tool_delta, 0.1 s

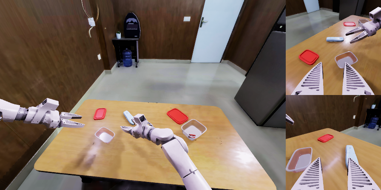R -105 604 510, -62 45 64, 73 2 68, 81. L -375 525 466, 62 67 42, 56 1 -83, 67. Base. Camera 680, 0 58 81, 100 1 0

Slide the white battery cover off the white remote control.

R506540515492494504502 L500500500500500500502 B500500500
